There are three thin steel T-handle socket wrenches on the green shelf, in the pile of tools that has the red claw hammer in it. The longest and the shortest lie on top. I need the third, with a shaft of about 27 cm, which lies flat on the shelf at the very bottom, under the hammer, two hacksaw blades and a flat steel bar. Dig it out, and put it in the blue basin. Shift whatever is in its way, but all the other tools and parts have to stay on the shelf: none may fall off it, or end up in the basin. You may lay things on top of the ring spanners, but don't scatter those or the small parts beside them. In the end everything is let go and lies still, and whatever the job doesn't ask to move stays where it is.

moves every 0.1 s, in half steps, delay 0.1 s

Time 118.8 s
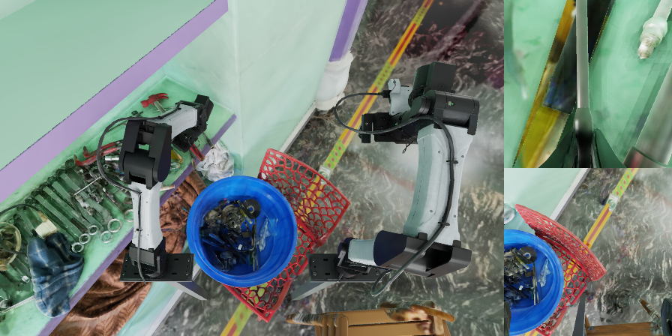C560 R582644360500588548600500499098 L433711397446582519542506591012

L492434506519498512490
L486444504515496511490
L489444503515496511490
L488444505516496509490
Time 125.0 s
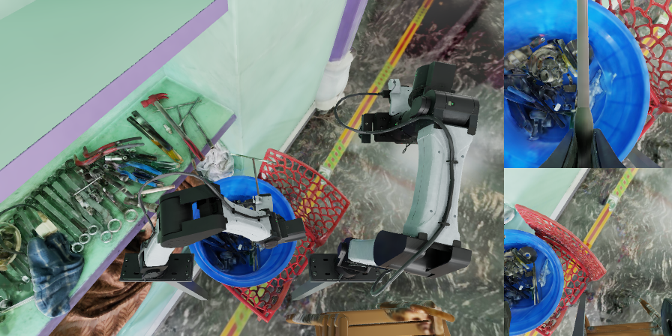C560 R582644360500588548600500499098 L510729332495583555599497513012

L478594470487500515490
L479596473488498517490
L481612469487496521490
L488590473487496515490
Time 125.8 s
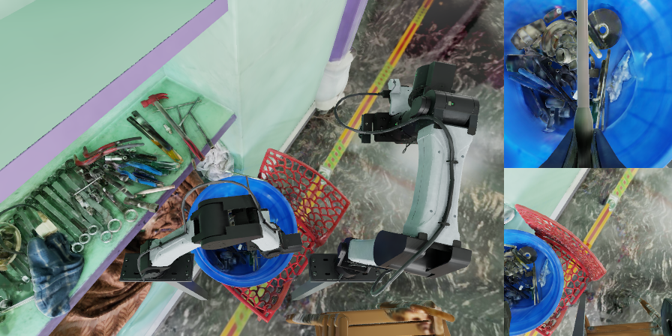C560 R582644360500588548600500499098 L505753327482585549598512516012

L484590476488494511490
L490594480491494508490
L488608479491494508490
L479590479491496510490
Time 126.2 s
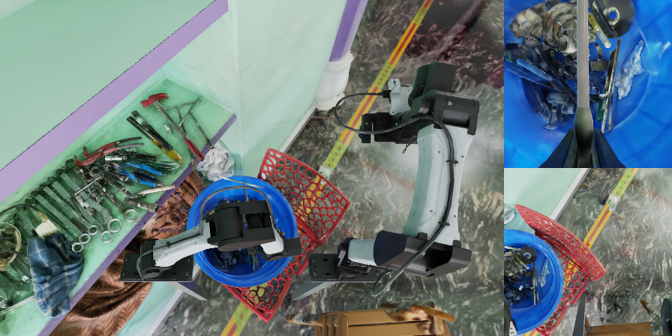C560 R582644360500588548600500499098 L504764326477586546597517518012

L481590479491496508490
L488594484492496504490
L488610486493496502490
L478590485494498506490
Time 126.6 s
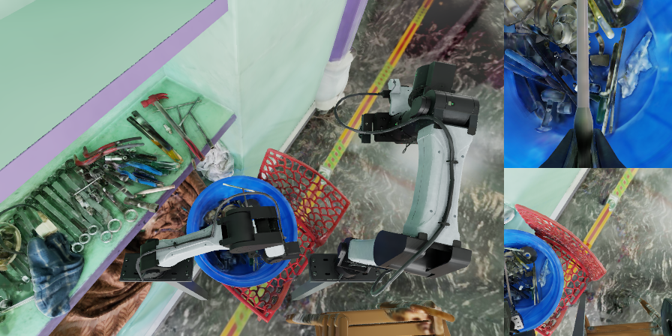C560 R582644360500588548600500499098 L504776326475586545597517520012

L472592483493496508490
L481596488494496505490
L481602488494496505490
L471578487494496506490
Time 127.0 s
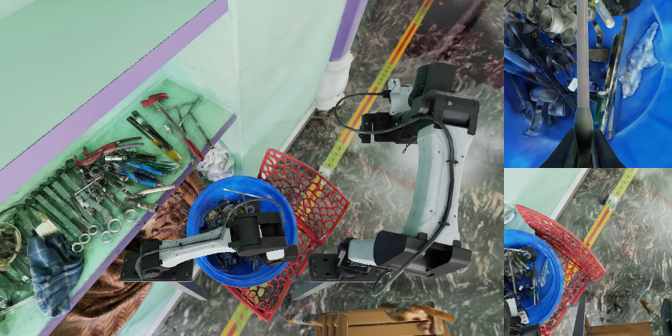C560 R582644360500588548600500499098 L504787325475586545596518520012

L471570487494496506490
L479566487494496505490
L479570487494498505490
L473562487494498505490
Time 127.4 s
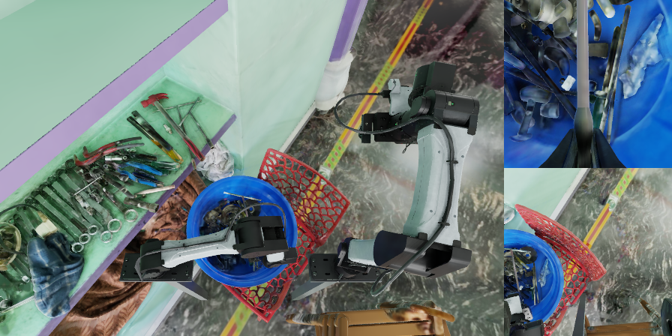C560 R582644360500588548600500499098 L505795325474586544596518521012

L469556486494498506490
L471552487494498506490
L474550488494498505490
L473550487494498505490
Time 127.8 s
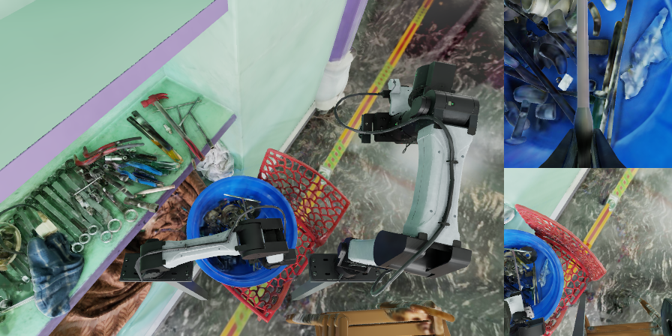C560 R582644360500588548600500499098 L504799325474586544596518521012

L469550486494498506490
L469550486494498506490
L471546487494498506490
L471540487494498505490
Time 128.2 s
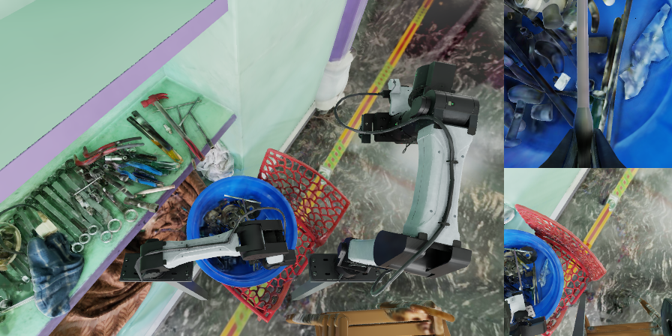C560 R582644360500588548600500499098 L505802325474586544596518521012

L471536487494498505490
L469534486494498506490
L467534485494498506490
L469534486494498506490
L467532485494498506490
L469532486494498506490
L469532486494498505490
L469532486494498505490
L466532487494498506490
L464532487494498506490
L464532487494498506490
L465532485493498508490
L462532486493498508490
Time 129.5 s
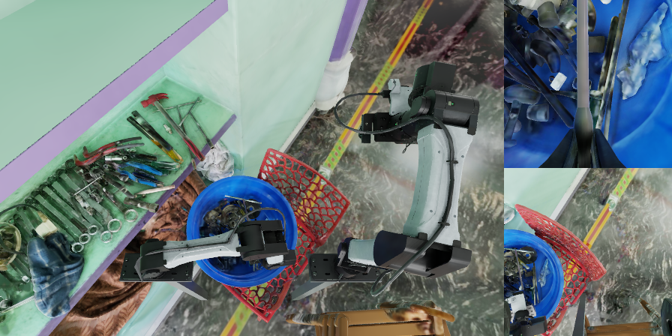C560 R582644360500588548600500499098 L505803325475586545596517521012

L467532485494498506490
L467532485494498506490
L466532487494498506490
L467532485494498506490
L467532485494498506490
L466532487494498506490
L466532487494498506490
L466532487494498506490
L467532485494498506490
L467532485494498506490
L471528487494498506490
L478522489494498505490
L482520490
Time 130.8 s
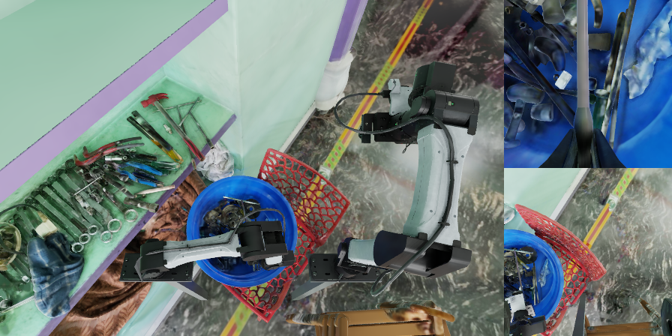C560 R582644360500588548600500499098 L503805325474586544596518521012

L482520490
L480520491
L480520491
L478520491
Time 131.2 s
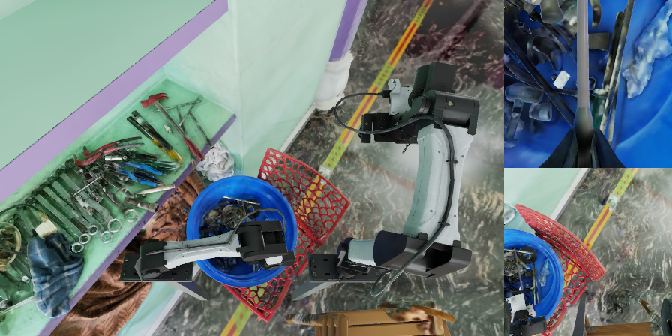C560 R582644360500588548600500499098 L504805325474586544596518521012

L478520489
L478534489497498503490
L478548489497498501490
L476564488493496496504
L475570486487494494500
L477576486482492490500
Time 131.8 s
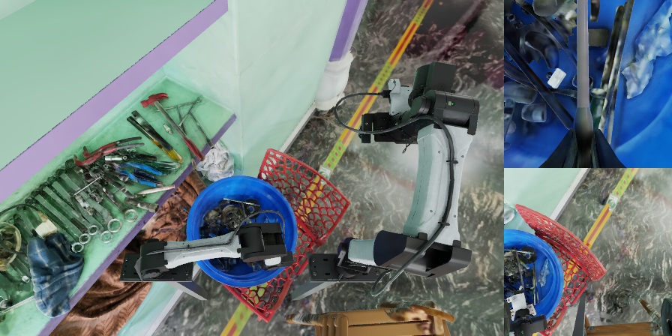C560 R582644360500588548600500499098 L504809325476586544596516522012

L481590481474492483500
L474598481466494481500
L469598478461496485500
L463580470462500494500
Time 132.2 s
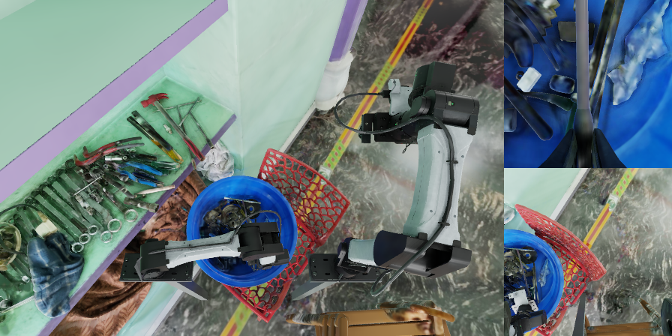C560 R582644360500588548600500499098 L505819327486589543597503525013

L465570470464502495500
L467566473466502496500
L466566475466502496500
L465558472468502496500
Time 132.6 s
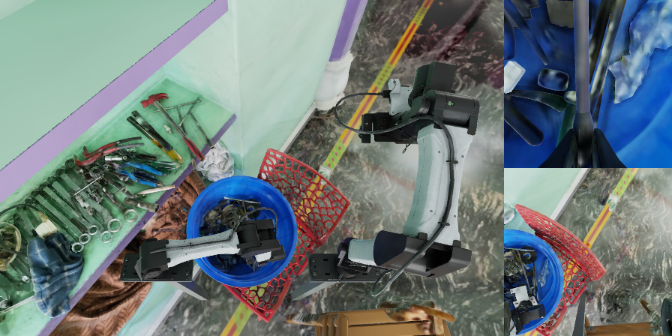C560 R582644360500588548600500499098 L505825328491593536597500525013

L467552473471502497500
L464550474473502500500
L466550475473502500500
L466550475473502500500
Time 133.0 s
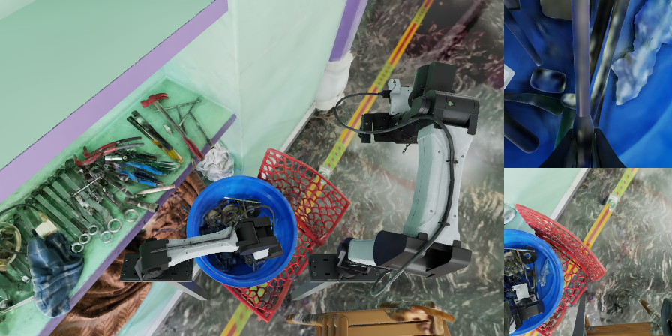C560 R582644360500588548600500499098 L505829328493595531597499524013

L466550475475502499500
L466546475477502499500
L467540473477502501500
L467534471479502502500
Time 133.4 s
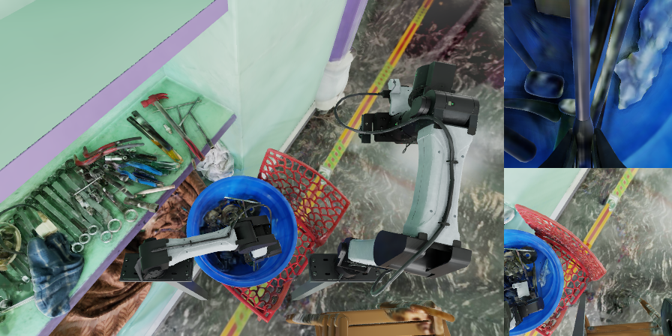C560 R582644360500588548600500499098 L504832329495596528597498524012

L467532471479502502500
L467530471480502502500
L467530471480502502500
L467530471480502502500
L467530471480502502500
L467530471480502502500
L467530471480502502500
L467530471480502502500
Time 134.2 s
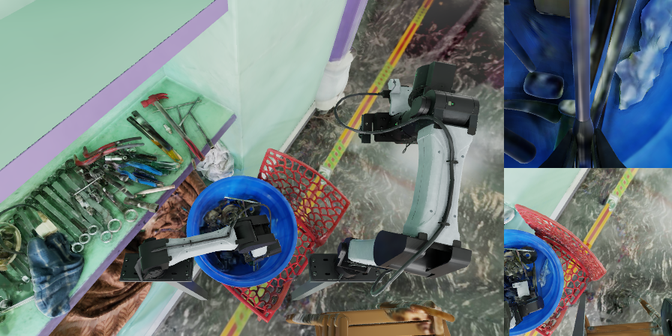C560 R582644360500588548600500499098 L504832329495596528597498523012

L471526472483500501500
L475522471483498501500
L479518473485498500500
L479518473485498500500
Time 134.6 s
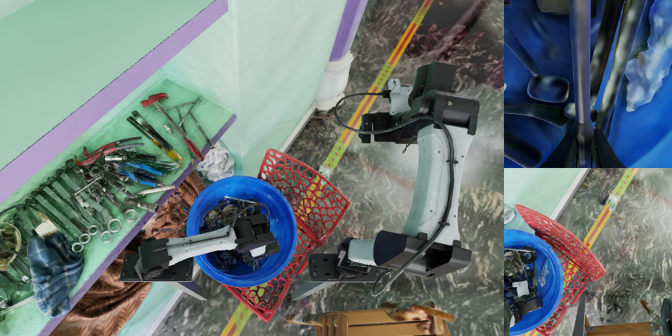C560 R582644360500588548600500499098 L503834329495596526598499522012

L479516473485498500518
L479516473485498500518
L481514475489498501511
L490508484493498502500
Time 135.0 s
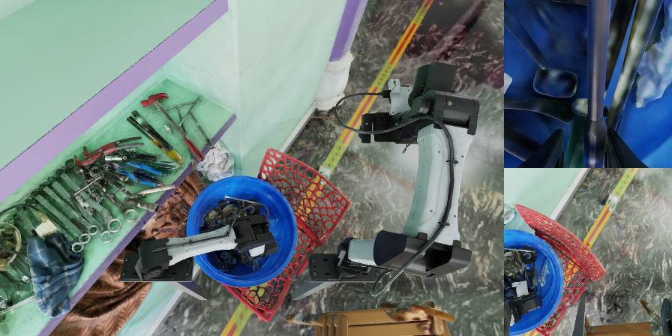C560 R582644360500588548600500499098 L502835328495597523597500522029

L490508484493498502500
L490508484494498500500
L497474489
L499440489494498500500
L510408495
L550382514500498492500
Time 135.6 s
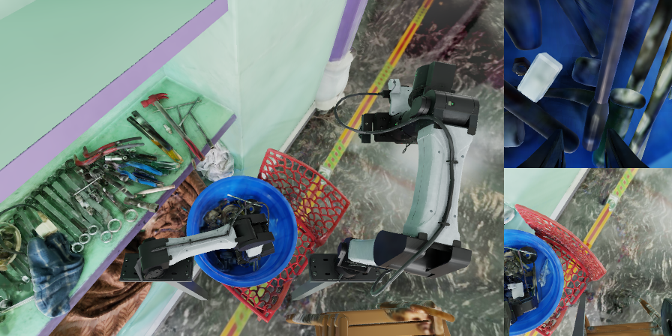C560 R582644360500588548600500499098 L494832324489598518597507523029

L578358531511498487500
L574346532516500488500
L553344531521498492506
L537344530524498497506
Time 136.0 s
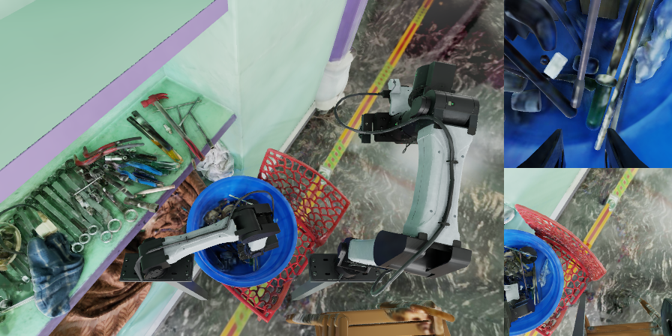C560 R582644360500588548600500499098 L498813327491598520597505523030

L530344530526498498505
L530340530526498498500
L533338529528500496500
L533338527528500496500
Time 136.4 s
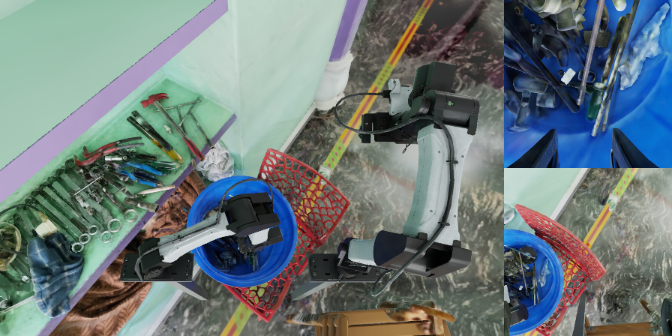C560 R582644360500588548600500499098 L498791331488595528597505525036

L531384520523500495500
L529430513517500493500
L520466504512502495500
L511476497509502499500
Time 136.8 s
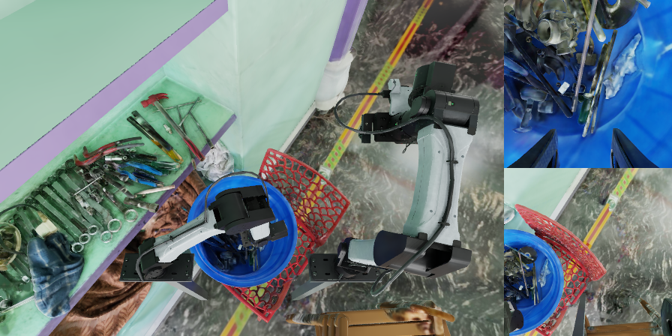C560 R582644360500588548600500499098 L501776334488593535596502526036

L516474497507502498500
L516476497507502498500
L520476498508502496500
L521476498508502494500
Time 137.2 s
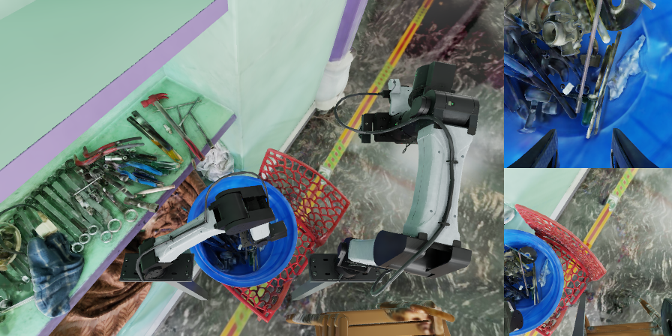C560 R582644360500588548600500499098 L500776334487592536596504526036

L521476498508502494500
L520476496506502495500
L518476495506502495500
L522476496506502494500
L522476496506502495500
L520476496506502495500
L522476496506502494500
L524476497506502494500
L522476496506502495500
L520476496506502495500
L524476497506502494500
L524476497506502494500
L524476497506502494500
L522476496506502494500
L522476496506502494500
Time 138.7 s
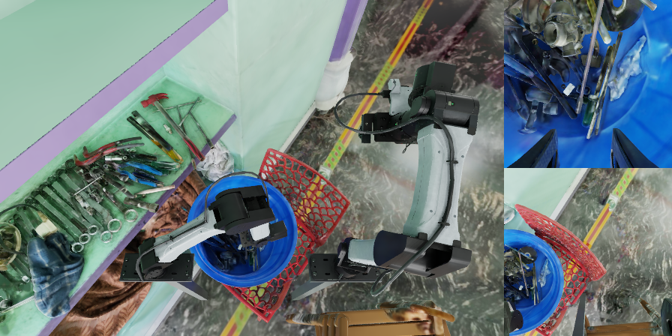C560 R582644360500588548600500499098 L500776334486592536596504527036

L519476500506502495500
L518476502506502495500
L518476502506502495500
L520476502506502494500
